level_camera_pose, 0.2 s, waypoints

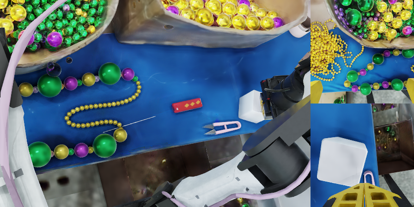R 605 770 318, 22 98 0, 13 -3 -99, 0. L -61 559 239, -12 89 43, 96 -1 29, 94. Camera 865, 36 87 33, 92 -39 0
R651692329522598500513497401000 L485640310488589543596499529094

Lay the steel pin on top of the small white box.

R652694331522598503515499401000
